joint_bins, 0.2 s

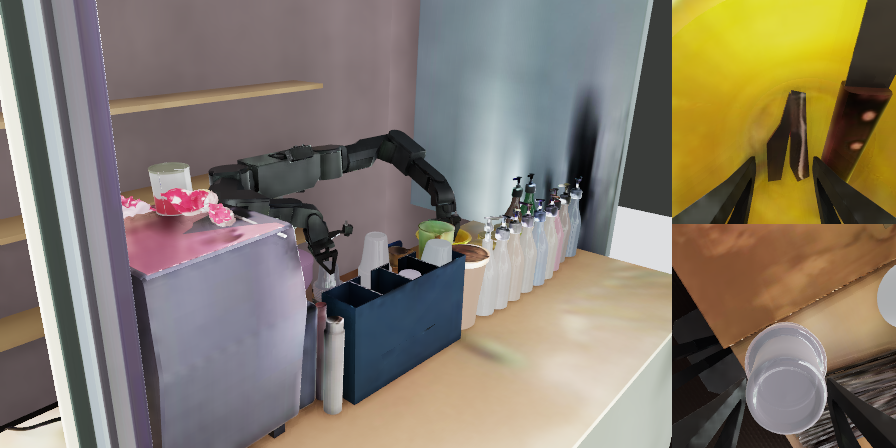R joints -95 39 106 -134 -92 -32 59, 421 -80 108, 13 27 -95, 88 -47 -1, 61. L joints 96 -89 -118 96 79 -20 -49, 450 479 34, 26 -14 -95, -50 -87 -1, 44. Torso joints 13. Base. Camera 1588 -1187 829, -67 66 -34, 70 72 0

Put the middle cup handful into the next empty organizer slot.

123 128 123 128 122 129 133 146 133 120 134 130 132 122 110 111 128 128 128 128
